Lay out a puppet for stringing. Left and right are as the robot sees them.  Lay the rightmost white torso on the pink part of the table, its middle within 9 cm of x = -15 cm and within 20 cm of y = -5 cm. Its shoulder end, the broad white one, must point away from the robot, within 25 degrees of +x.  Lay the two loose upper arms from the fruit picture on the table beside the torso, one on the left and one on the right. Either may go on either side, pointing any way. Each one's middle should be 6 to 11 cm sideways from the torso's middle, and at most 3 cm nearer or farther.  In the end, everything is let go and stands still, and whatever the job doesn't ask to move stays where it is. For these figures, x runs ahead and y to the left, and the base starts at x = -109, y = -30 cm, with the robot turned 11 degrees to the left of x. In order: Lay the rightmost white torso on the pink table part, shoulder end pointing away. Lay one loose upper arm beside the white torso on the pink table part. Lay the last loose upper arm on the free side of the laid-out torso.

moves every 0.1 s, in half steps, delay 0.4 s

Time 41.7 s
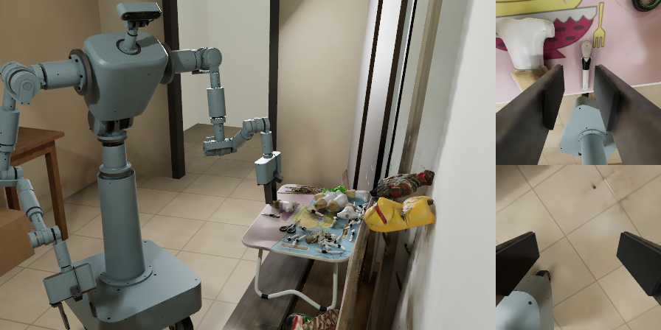C520 R358765590524594475424502435088e281662668 L524694688510599495454500411031e479661757 E500544

L569516488503516500500e551482499
L627524486504526498500e590464497
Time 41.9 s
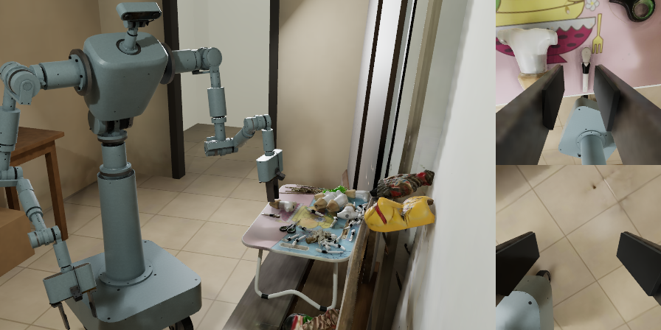C520 R358765590524594475424502435088e281662668 L524694688510599495454500411031e480661757 E500544

L668520493504528498500e613448498
L679510505500524500500e616438500
L660498512497518500500e598440503
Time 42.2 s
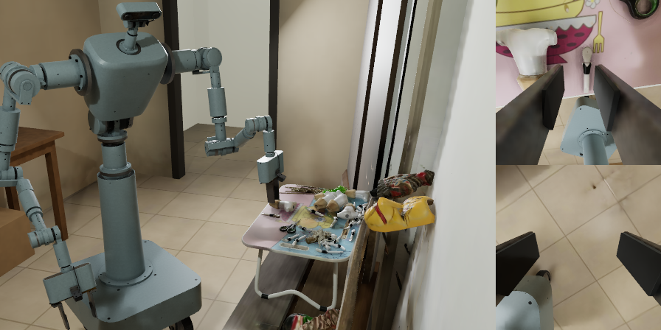C520 R358765590524594475424502435088e281662668 L529697687508600496448501415031e484659757 E500544

L606492512497508500500e563458504
L543494508e526482501
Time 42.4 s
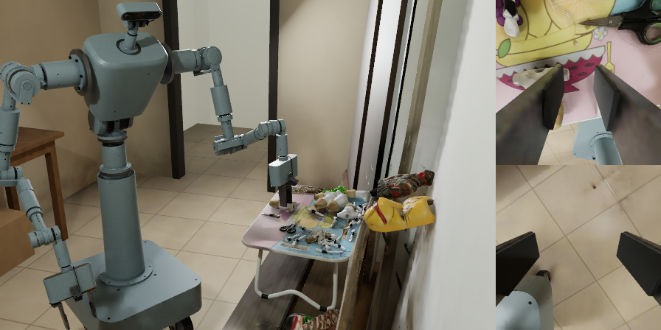C520 R358765590524594475424502435088e281662668 L546700685508600496438502421031e495654756 E500544

L510498504
hold
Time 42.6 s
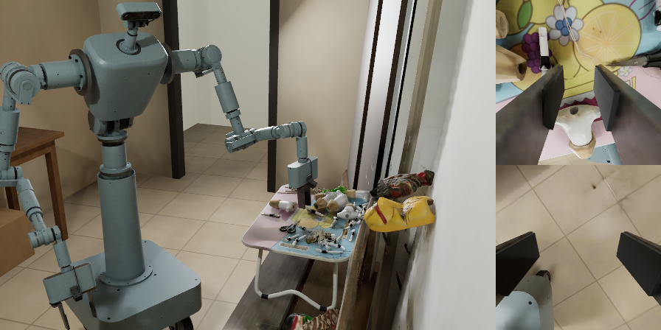C520 R358765590524594475424502435088e281662668 L563700686508600494433501426031e505648756 E500544

hold
hold
